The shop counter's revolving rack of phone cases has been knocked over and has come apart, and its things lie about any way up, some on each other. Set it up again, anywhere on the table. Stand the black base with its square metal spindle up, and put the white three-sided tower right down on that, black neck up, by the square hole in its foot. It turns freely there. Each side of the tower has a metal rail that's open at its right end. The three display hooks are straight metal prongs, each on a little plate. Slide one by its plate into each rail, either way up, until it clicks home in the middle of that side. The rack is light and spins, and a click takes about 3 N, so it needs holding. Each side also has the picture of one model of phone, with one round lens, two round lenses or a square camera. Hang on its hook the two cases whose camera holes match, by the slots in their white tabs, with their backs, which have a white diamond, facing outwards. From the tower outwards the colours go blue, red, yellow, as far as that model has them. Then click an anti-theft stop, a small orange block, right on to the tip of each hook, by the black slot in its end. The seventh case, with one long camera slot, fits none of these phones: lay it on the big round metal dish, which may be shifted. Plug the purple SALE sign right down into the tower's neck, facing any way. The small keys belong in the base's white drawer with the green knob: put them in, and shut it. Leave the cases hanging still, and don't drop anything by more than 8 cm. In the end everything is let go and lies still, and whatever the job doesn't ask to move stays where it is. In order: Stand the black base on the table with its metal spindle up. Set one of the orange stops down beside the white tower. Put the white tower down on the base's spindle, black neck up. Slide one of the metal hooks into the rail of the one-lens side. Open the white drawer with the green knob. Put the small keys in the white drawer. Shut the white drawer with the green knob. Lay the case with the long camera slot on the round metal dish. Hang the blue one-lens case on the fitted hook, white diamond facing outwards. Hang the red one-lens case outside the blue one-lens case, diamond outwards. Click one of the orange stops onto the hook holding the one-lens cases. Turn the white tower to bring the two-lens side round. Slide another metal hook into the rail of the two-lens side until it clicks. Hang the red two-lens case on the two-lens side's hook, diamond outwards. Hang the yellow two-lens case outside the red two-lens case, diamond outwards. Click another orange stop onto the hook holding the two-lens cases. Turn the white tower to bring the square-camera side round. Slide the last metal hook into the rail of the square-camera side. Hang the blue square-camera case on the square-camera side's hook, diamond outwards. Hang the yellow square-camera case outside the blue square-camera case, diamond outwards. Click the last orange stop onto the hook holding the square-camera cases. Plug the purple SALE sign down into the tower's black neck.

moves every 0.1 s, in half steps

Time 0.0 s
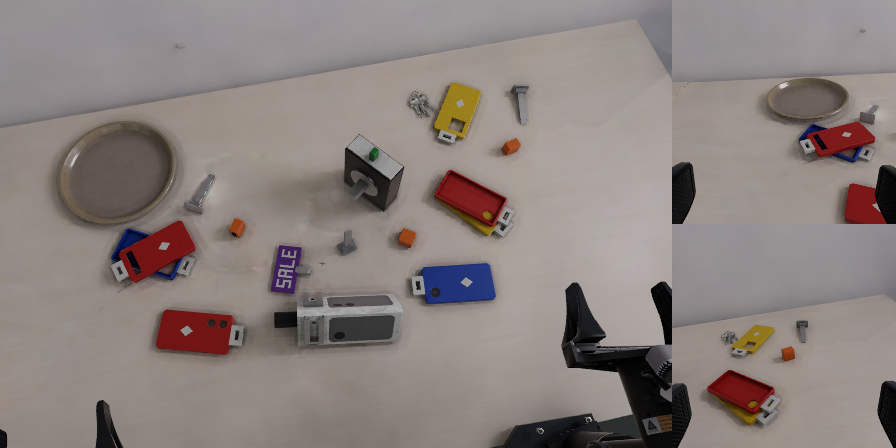C567 R584643284496521598600507502100 L422647251473522594596510525100

R495492505495496497460
R488482510489492496460
R479468520481488492474
R476458528478484487493
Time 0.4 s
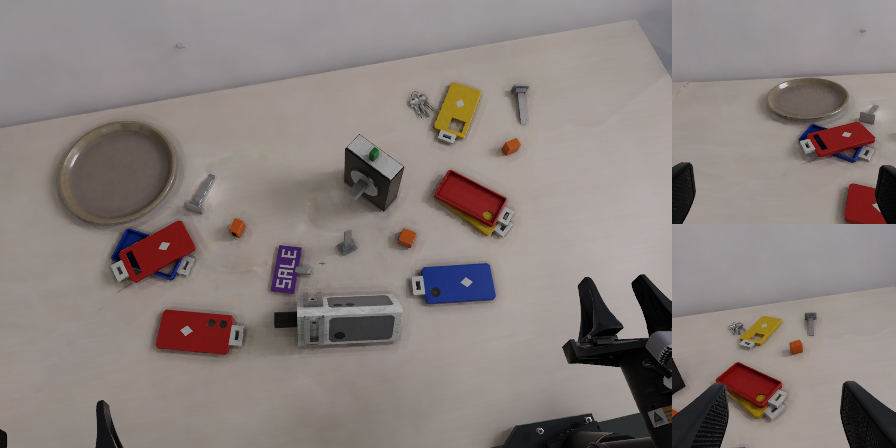C567 R582640286492528596600506507059 L422647251473522594596510525100

R466456544473480484500
R460460555469476481500
R469472543479482485500
R466480546480482486500
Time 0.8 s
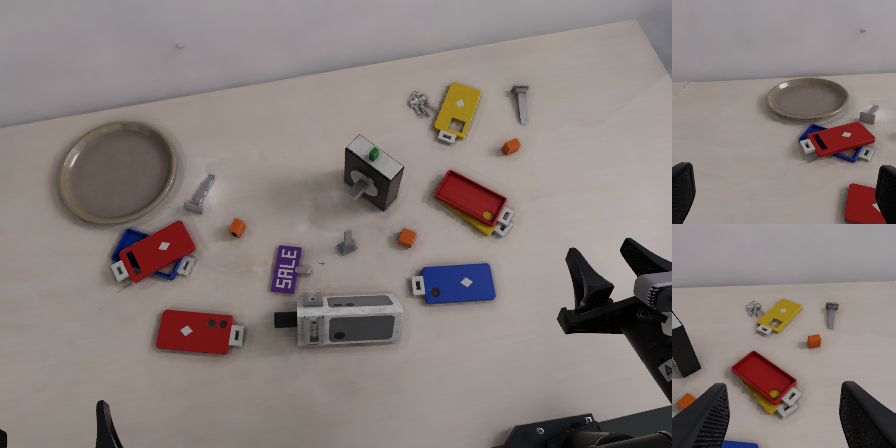C567 R577634293485543589598499517058 L422647251473522594596510525100

R458486555476480487500
R460488553478480487500
R454492554480480490500
R449500559480478490500
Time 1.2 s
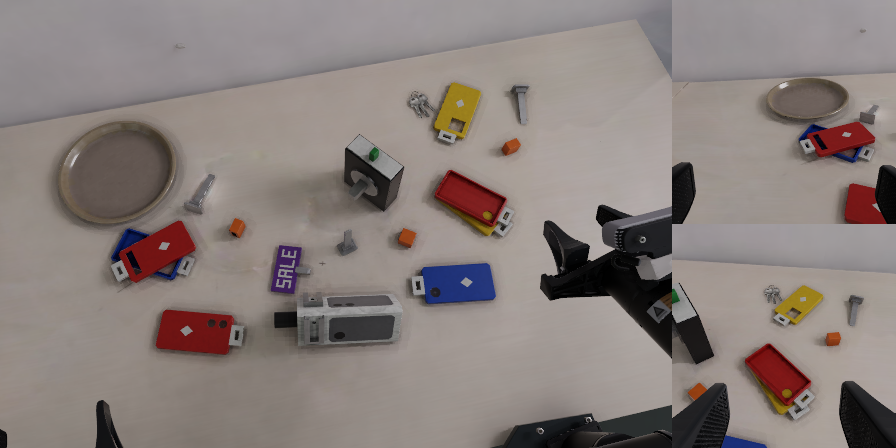C567 R570632302479555581596495529058 L422647251473522594596510525100

R449504559480478490500
R447510560482478488500
R443514560482478488500
R438520561480478490500
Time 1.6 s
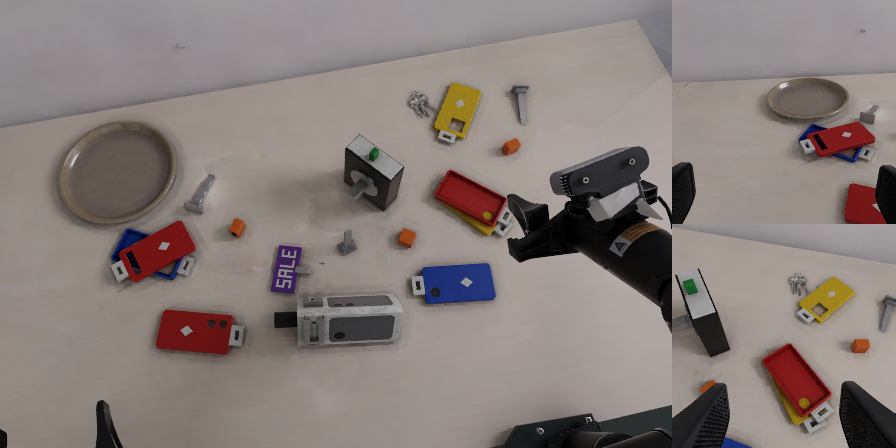C567 R561634313473566570591493541058 L422647251473522594596510525100

R459514540487484493500
R458518536487484493500
R451526541487482493500
R441534549484480490500
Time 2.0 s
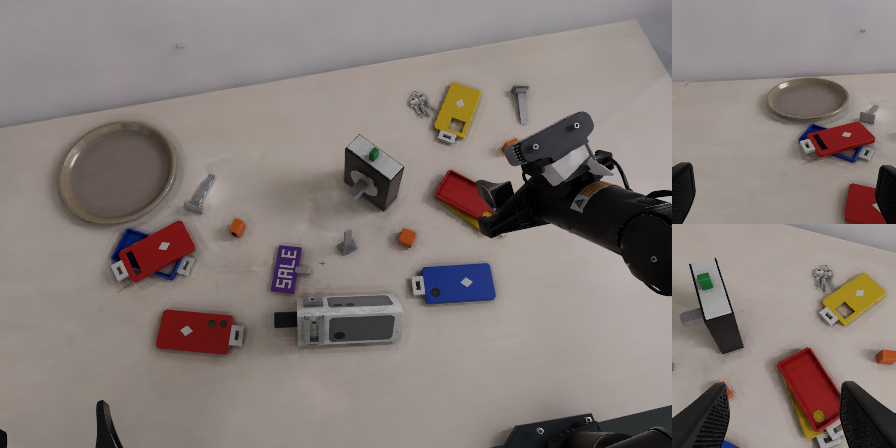C567 R553639320470573562587493550058 L422647251473522594596510525100

R458524536489484494500
R457528532489484494500
R450534535489482494500
R440544541485480493500
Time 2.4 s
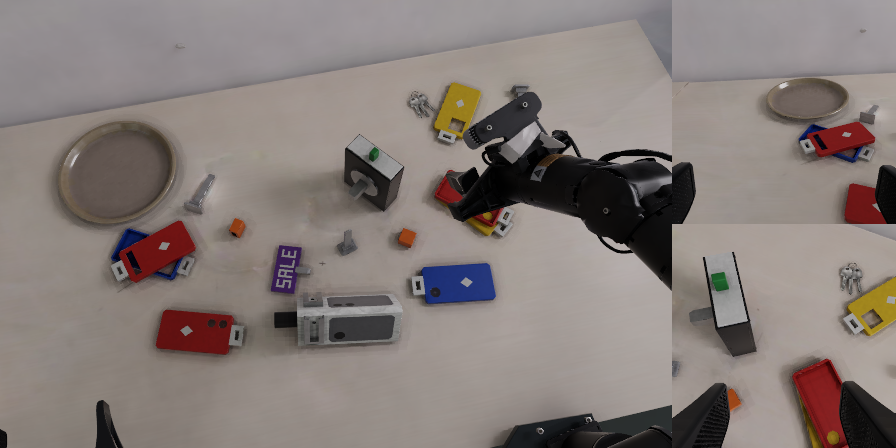C567 R546644327468578553581494558058 L422647251473522594596510525100

R457532528489486496500
R456536524491486496500
R450542524489484496500
R445548527489482496500
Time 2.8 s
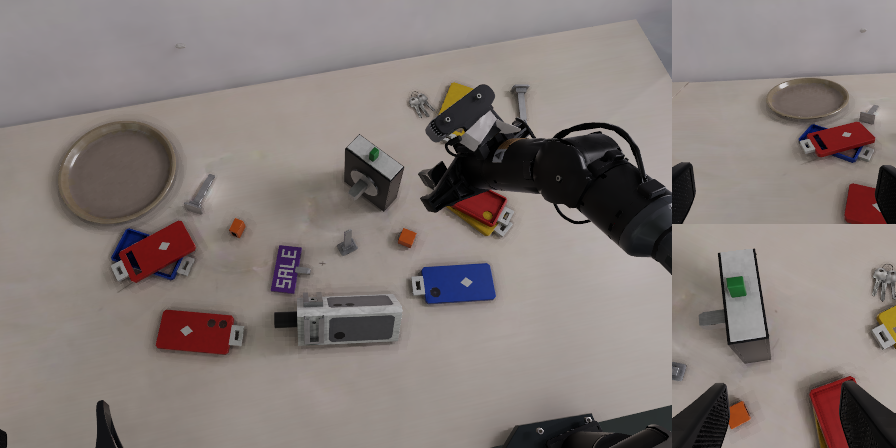C567 R538651331466583545576496565058 L422647251473522594596510525100

R457538520491486496500
R464532515493488496500
R469528512493488496500
R471526510494490499500
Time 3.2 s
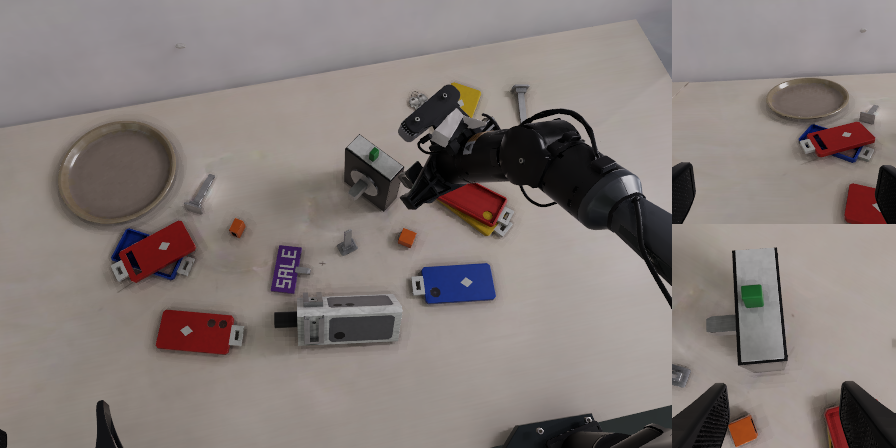C567 R532657334465585539571497570058 L422647251473522594596510525100

R474524507494490499500
R478520506496492499500
R480516506496494499500
R483512505496494499500
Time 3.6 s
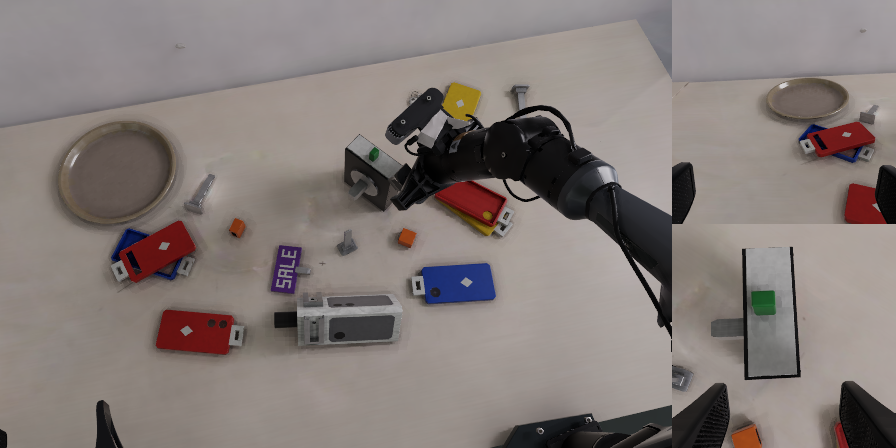C567 R529661335465587535568498573058 L422647251473522594596510525100

R485510505
R485510505498494500500
R485512505
R489508504
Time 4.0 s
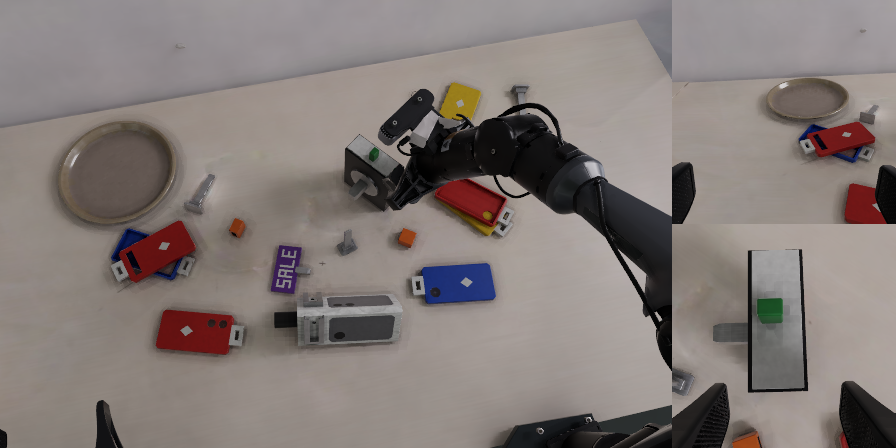C567 R527663336464587533567499574058 L422647251473522594596510525100

R494504501
R496498501
R495498503
R495498503
R495498503
R498498502
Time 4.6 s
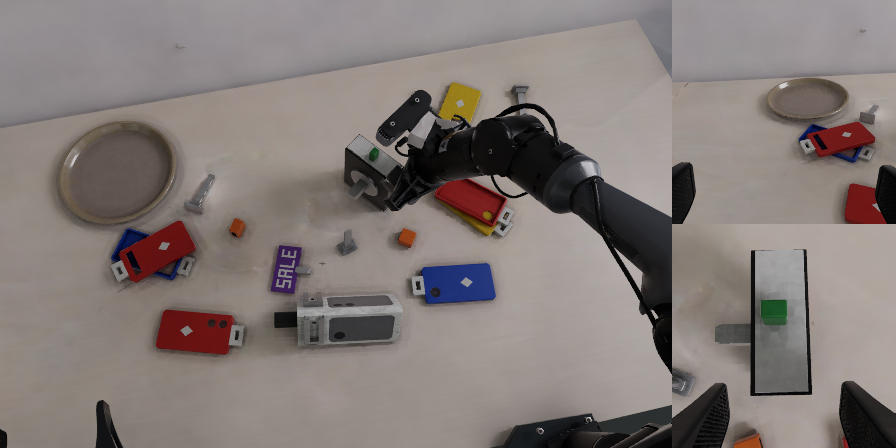C567 R527664336464587533566499575058 L422647251473522594596510525100

hold
hold
hold
R492512507
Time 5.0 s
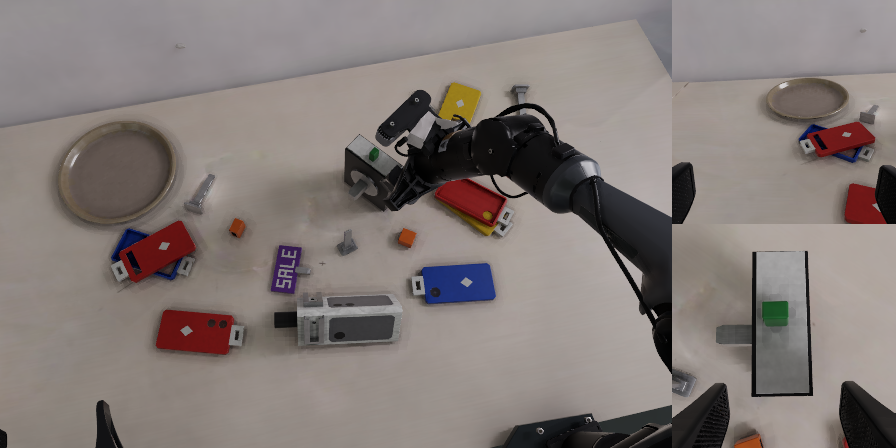C567 R527664336464587533566499575058 L422647251473522594596510525100

R485524511
R485522511
R485522513
R489518514
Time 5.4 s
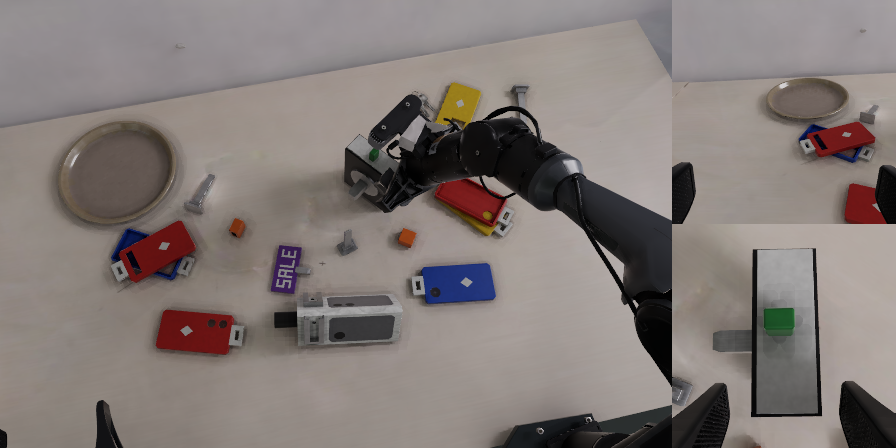C567 R525667337464588532566500575058 L422647251473522594596510525100

R489518514
R492510511
R494508509
R494508509
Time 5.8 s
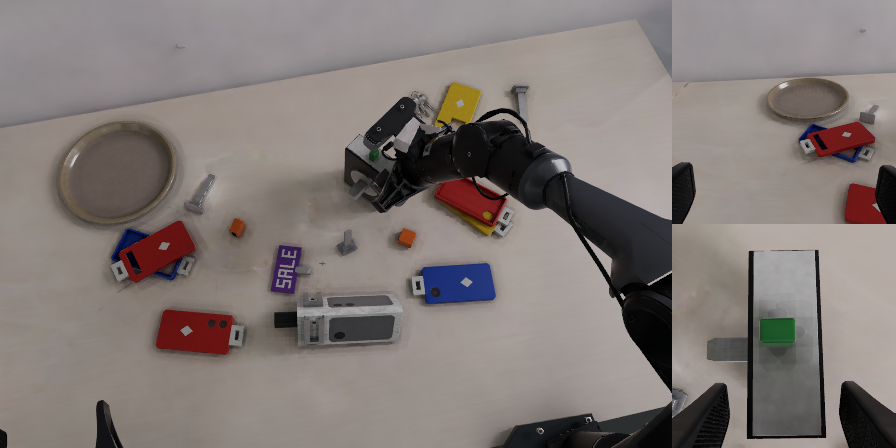C567 R523671338464588532566500575058 L422647251473522594596510525100

R492510511
R492512511
R492510509
R496506507
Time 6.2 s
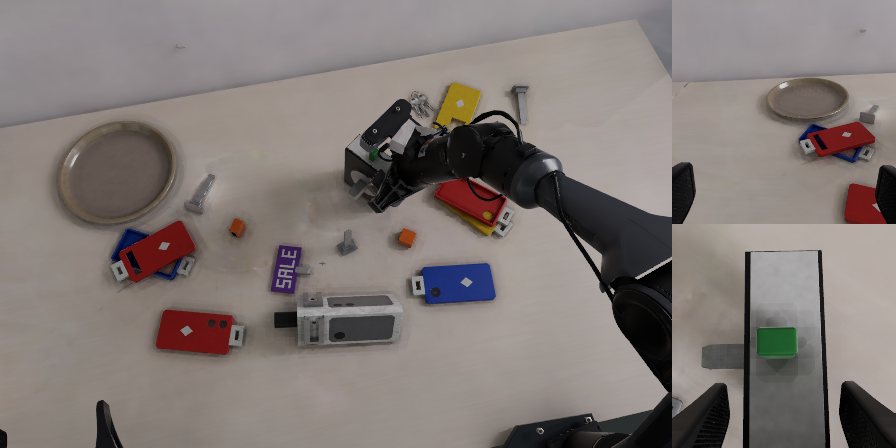C567 R522673339464588532566500575058 L422647251473522594596510525100

R497500505
R499498506
R499498504
R499498504
R499498504
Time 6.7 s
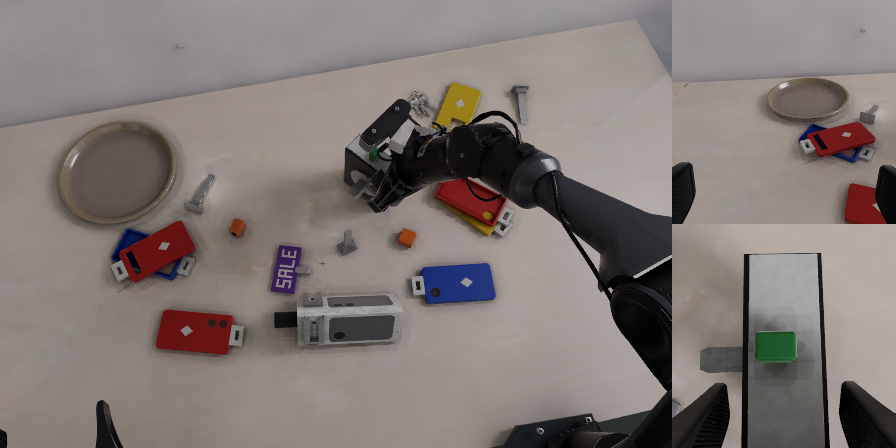C567 R522673339464588532566500575058 L422647251473522594596510525100

hold
hold
hold
hold
hold
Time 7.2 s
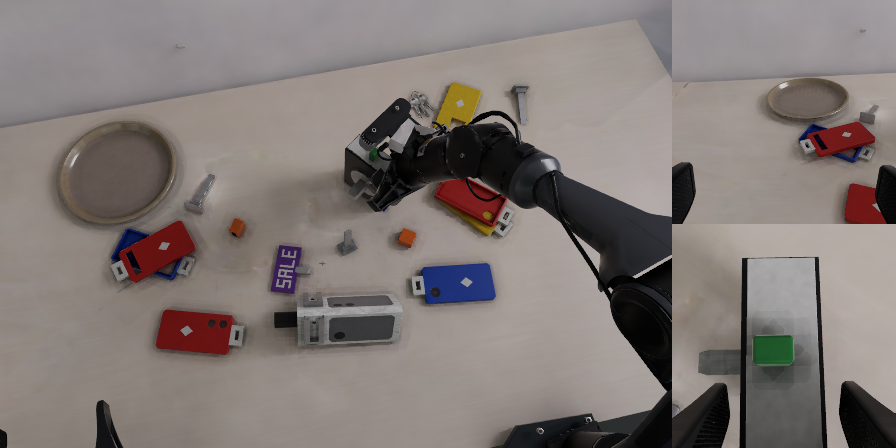C567 R522673340464587533566499575058 L422647251473522594596510525100

R500500500500498500460
R500500500500498500460
R500500500500500500460
R500500500500500500465
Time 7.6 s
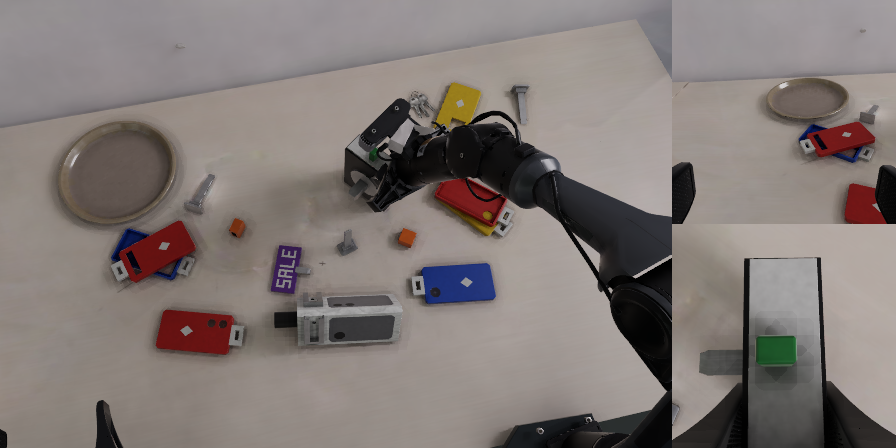C567 R522673340464587533565499576035 L422647251473522594596510525100

R502500500500500500465
R502500500500500500465
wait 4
R500486500
R502472500
R500452500
R500432500
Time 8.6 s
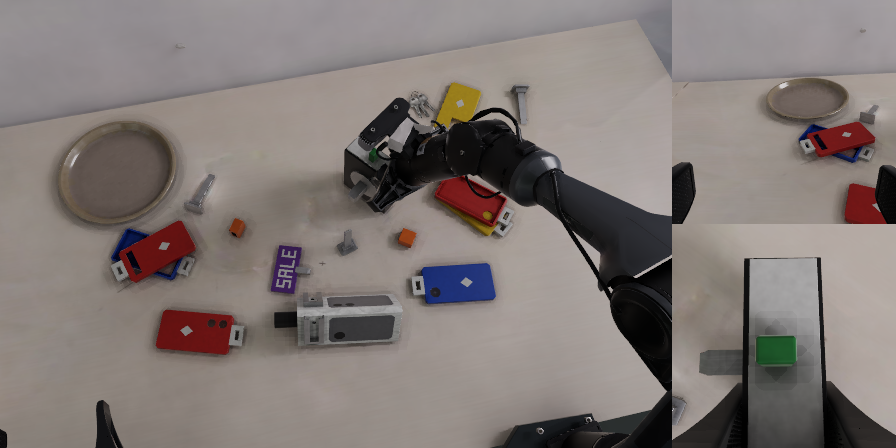C567 R522672339464588530565501576035 L422647251473522594596510525100

R517414508504502501490
R532402515506506501490
R557412520506508501490
R579428523506512499490
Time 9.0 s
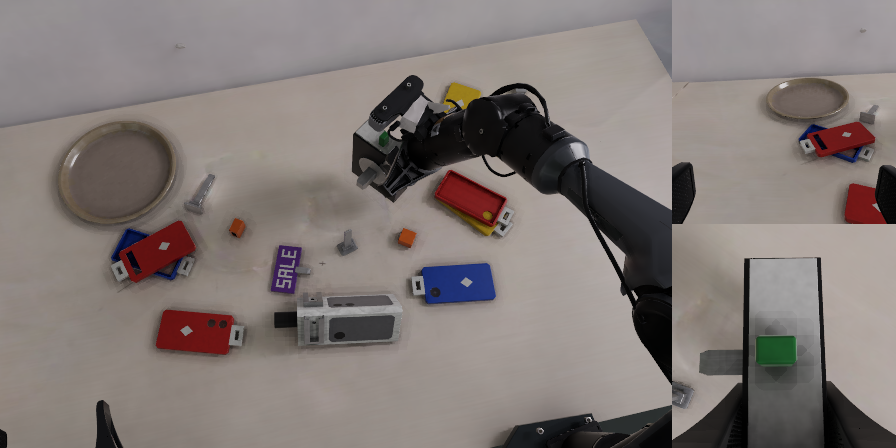C567 R526661340465588531567501574035 L422647251473522594596510525100

R583442521504512499490
R586452518504510499490
R589458512505510497490
R592458511504510499490
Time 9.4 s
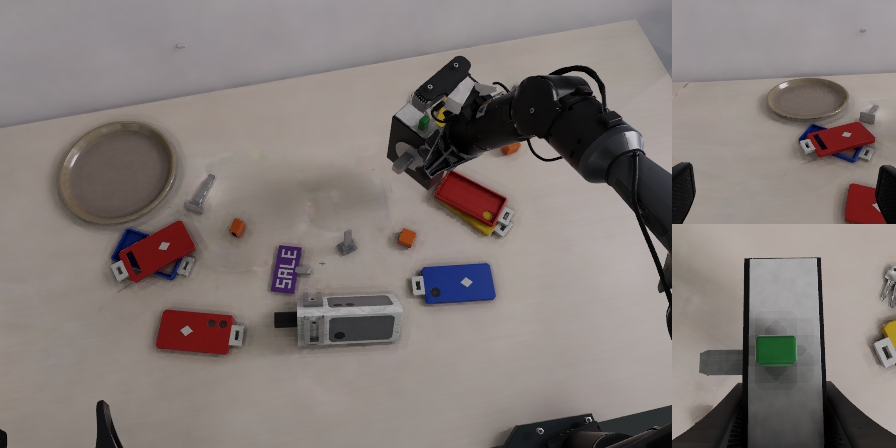C567 R540657343468589533571500570035 L422647251473522594596510525100

R564466507504508499490
R563470503504508501490
R572472499504508501490
R586472497502510500490
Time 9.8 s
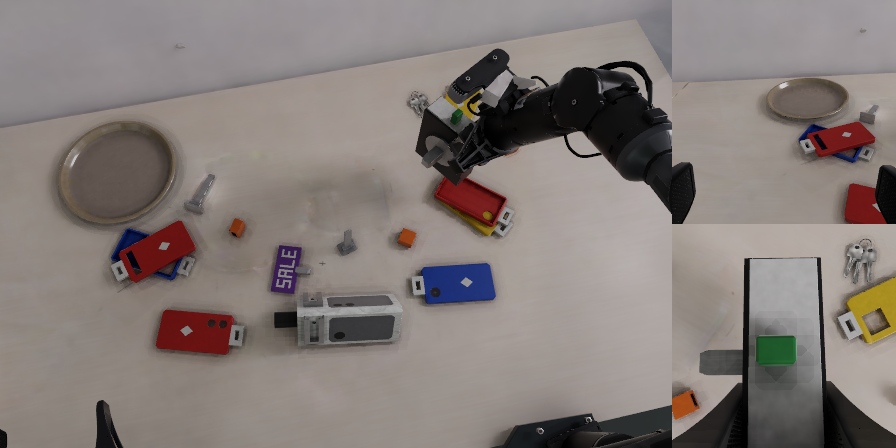C567 R551655344470589534575500567035 L422647251473522594596510525100

R564472499504508501490
R562474495504508501490
R569476492504510501490
R584478489504510501490
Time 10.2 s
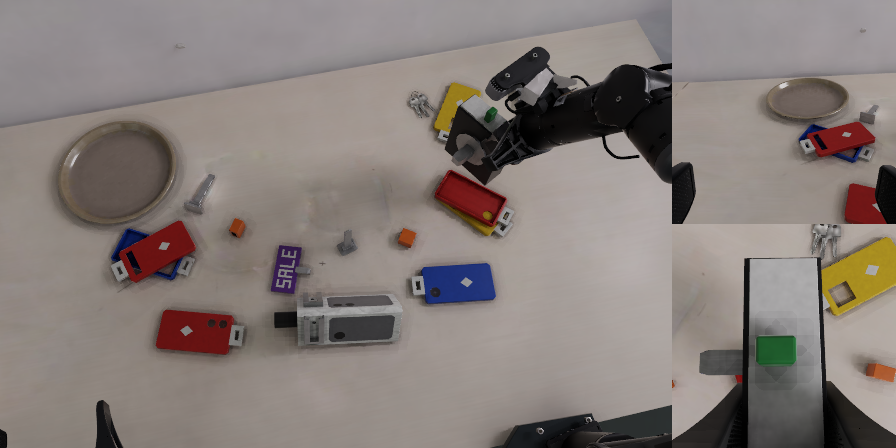C567 R563654343472589535578500563035 L422647251473522594596510525100

R563478493504508501490
R562480488504508501490
R569482484504510503490
R582484480504512503490
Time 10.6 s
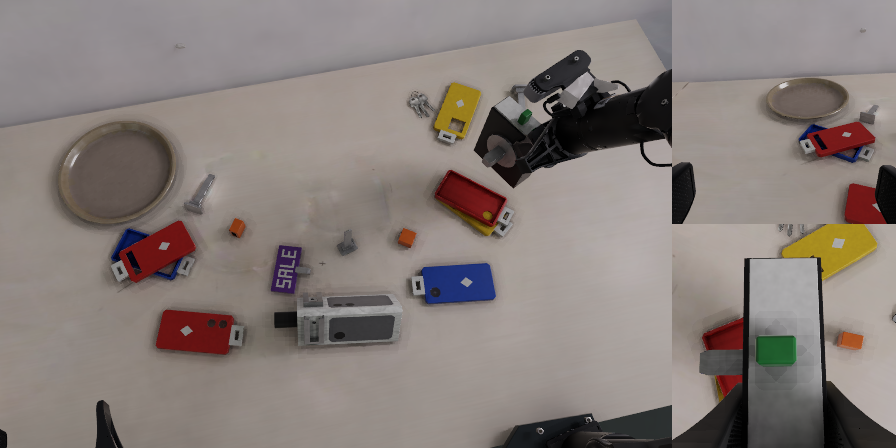C567 R572654342473589536580500560035 L422647251473522594596510525100

R560482486504508501490
R559484484504508501490
R564488477504510501490
R577490471504512503490
